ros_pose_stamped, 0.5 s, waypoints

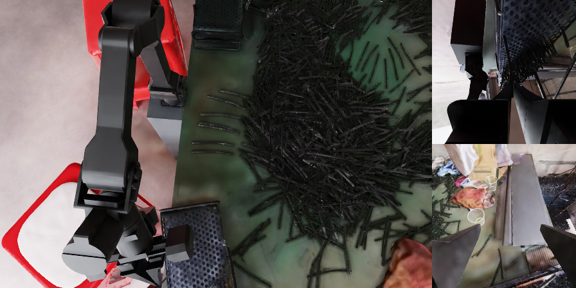R 352 -335 267, 75 -2 -66, -1 -100 1, 86. L 52 -119 191, 33 -70 -63, 94 31 16, 2. Camera 153 -1 747, -2 26 -97, 100 9 0
right_pose: {position: {x: 0.3521, y: -0.3346, z: 0.2668}, orientation: {x: 0.911, y: -0.005, z: 0.413, w: 0.006}}
right_gripper: {position: 0.0860}
left_pose: {position: {x: 0.0521, y: -0.1193, z: 0.1909}, orientation: {x: 0.557, y: 0.711, z: -0.191, w: 0.384}}
left_gripper: {position: 0.0016}

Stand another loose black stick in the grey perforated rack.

right_pose: {position: {x: 0.3522, y: -0.3346, z: 0.2669}, orientation: {x: 0.911, y: -0.005, z: 0.413, w: 0.006}}
left_pose: {position: {x: 0.0520, y: -0.1194, z: 0.1806}, orientation: {x: 0.556, y: 0.713, z: -0.191, w: 0.383}}
left_gripper: {position: 0.0000}
